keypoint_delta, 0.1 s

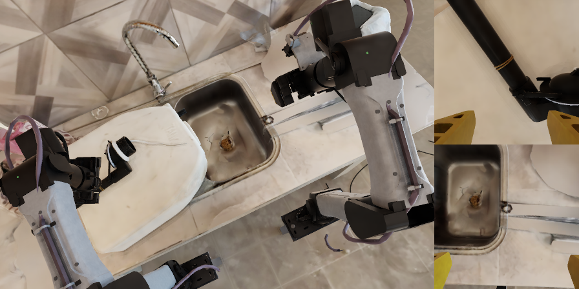R 130 529 356, -20 88 42, 91 2 41, 94. L -398 596 151, -23 96 17, -1 -18 98, 55. Camera 845, -12 92 37, 99 13 0

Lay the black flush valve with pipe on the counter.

L492506508481501492520503489
